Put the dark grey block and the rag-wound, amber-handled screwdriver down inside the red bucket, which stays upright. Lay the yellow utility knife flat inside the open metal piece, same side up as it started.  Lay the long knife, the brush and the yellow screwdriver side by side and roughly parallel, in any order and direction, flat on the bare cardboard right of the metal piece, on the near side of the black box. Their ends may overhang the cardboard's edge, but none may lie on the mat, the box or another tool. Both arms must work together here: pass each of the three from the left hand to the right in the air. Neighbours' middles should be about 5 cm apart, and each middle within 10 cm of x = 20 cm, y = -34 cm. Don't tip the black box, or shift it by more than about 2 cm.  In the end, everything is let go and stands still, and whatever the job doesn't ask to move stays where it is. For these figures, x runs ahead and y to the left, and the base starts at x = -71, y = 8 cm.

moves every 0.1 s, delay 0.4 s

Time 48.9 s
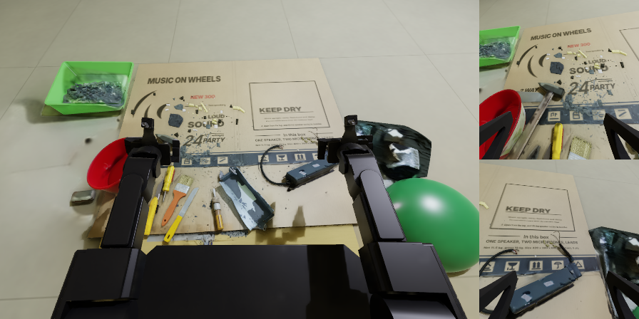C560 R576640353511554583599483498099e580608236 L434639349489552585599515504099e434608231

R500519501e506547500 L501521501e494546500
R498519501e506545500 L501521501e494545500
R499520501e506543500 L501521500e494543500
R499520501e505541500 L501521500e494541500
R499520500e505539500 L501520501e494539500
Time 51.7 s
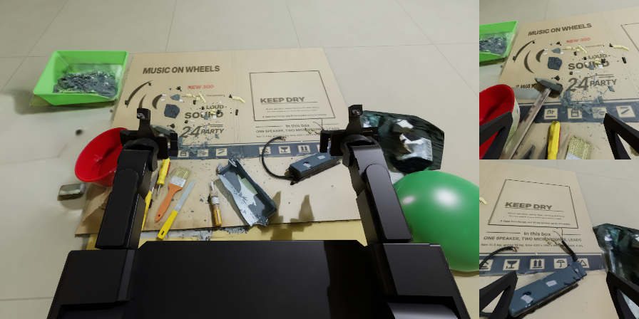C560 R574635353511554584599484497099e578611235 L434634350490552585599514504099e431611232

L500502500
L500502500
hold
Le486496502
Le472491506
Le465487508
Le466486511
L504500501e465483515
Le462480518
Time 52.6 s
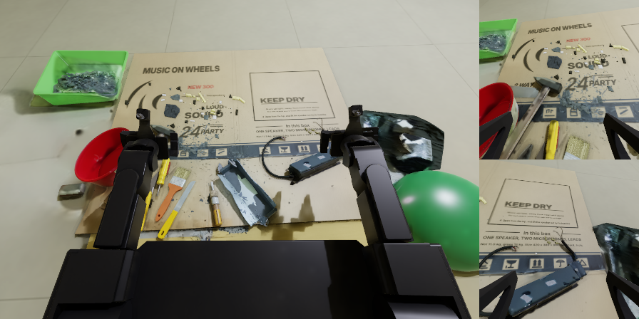C560 R574636353511554583599483498099e579611235 L434635350490552585599513504099e428610232

L498500499e461477519
L499502497e463476521
L499503497e465474523
L498502497e467472524
L497501497e469470527
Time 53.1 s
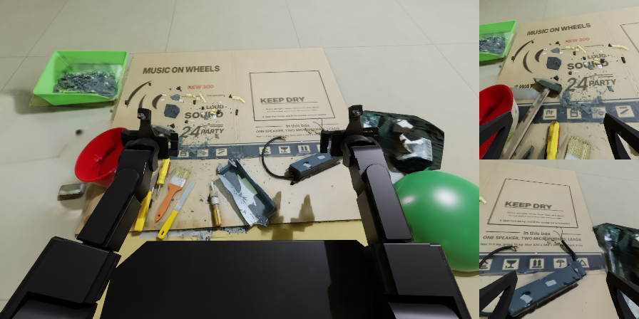C560 R574636353511554583599483498099e579611235 L434635350490552585599513503099e414604237

L497503496e471469528
L496505495e474469529
L494506495e477468530
L493505496e480466532
L492504496e483466533
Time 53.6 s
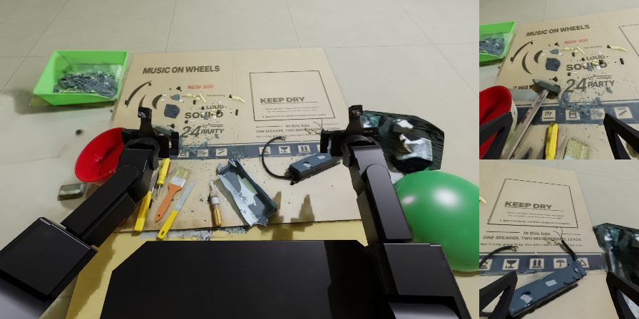C560 R574636353511554583599483498099e579611235 L435635351491551585599513503099e403595245

L492504496e486465533
L492505495498498502500e489465534
L492504496499498502500e492464535
L492503496e494464535
L490503496498499503500e497464534
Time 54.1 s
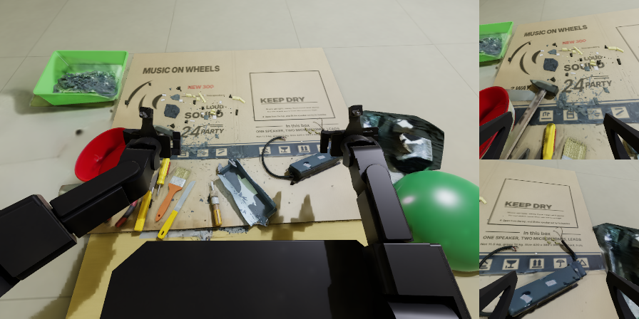C560 R574636353511554583599483498099e579611235 L436635351492552585599512502099e394583259

L489503496498498502500e498471526
L490502497499498502500
L492504496
L494504497
L495501499
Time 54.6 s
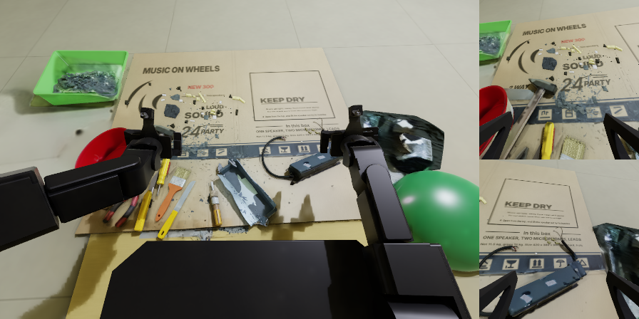C560 R574636353511554583599483498099e579611235 L437635351493552585599512501099e392571271

L496500500
L498502499
L500503499
hold
hold
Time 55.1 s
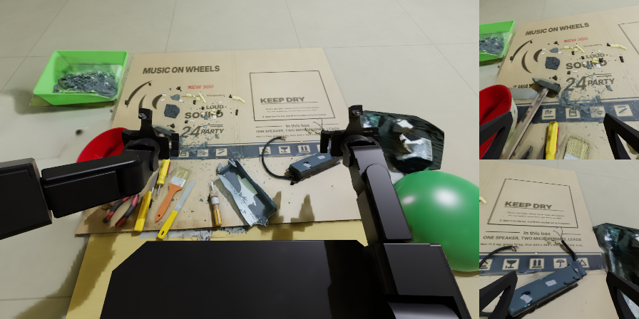C560 R574636353511554583599483498099e579611235 L435635350491552585599513502099e392567274

hold
hold
hold
L497506493496500500460
L494511486492500499460
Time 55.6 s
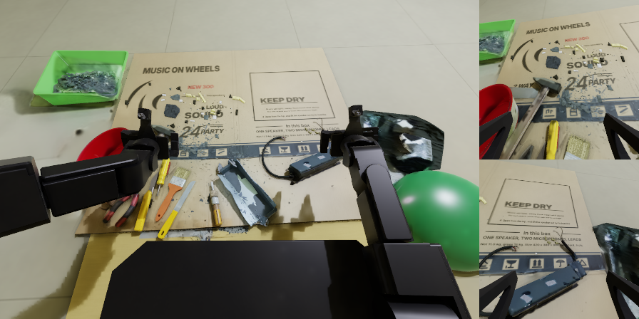C560 R574636353511554583599483498099e579611235 L435635350491553585599513503099e392566275

L486521470483500499464
L479530457476500498485
L476533450473500498500
L475534449472500498500
L477534450472500498500
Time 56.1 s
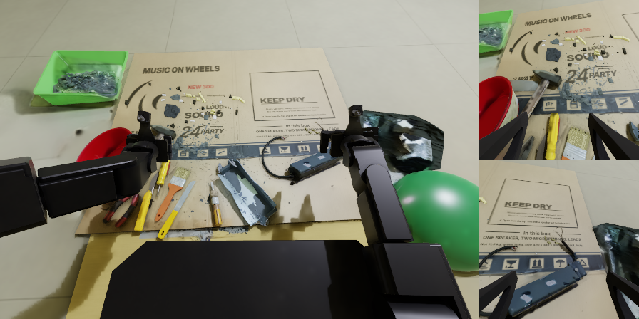C560 R574636353511554583599483498099e579611235 L433639346491561579599512502058e390565274

L473534450471499499500
L470535453472499500500
L464535456474498501500
L467530464478498501500
L470526470482498502500
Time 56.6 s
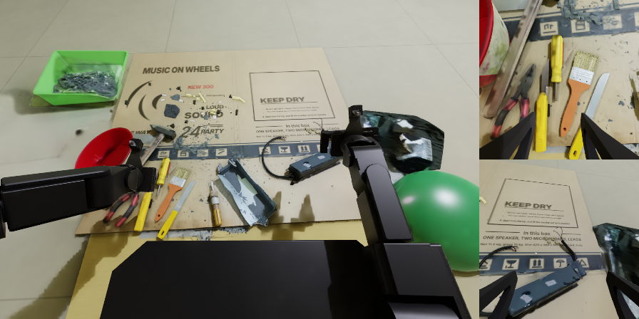C560 R574636353511554583599483498099e579611235 L426657319498593537600504495048e384559270

L478519479488498502500
L484514486492498502500
L492508492496499501500
L495506497
L498505498
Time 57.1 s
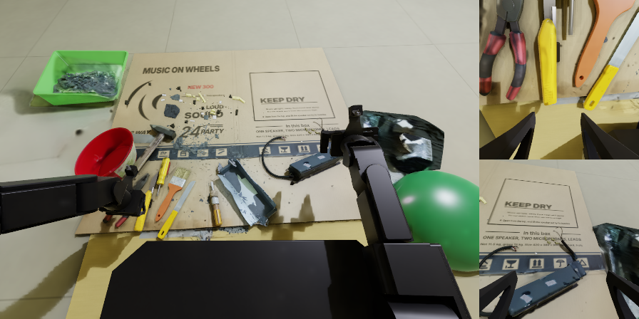C560 R574636353511554583599483498099e579611235 L415670299501600497600499494048e384559270

L498505498
L498505498
L498505498
L499504497
L500503496
L500502497
